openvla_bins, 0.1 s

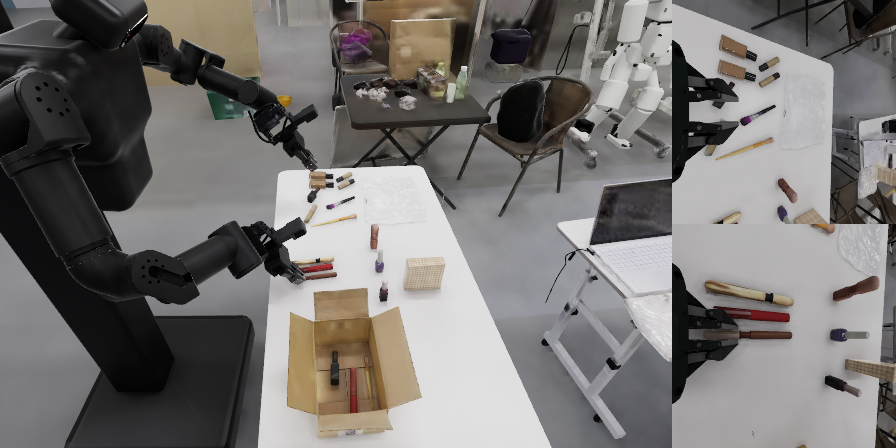R -109 152 1127, 54 58 61, 18 63 -76, 14. L -80 -201 1314, 57 59 57, 10 64 -77, 28. Camera 860, 0 -77 -64

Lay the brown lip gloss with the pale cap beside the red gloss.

128 128 128 128 128 128 67 128 128 128 128 128 128 68
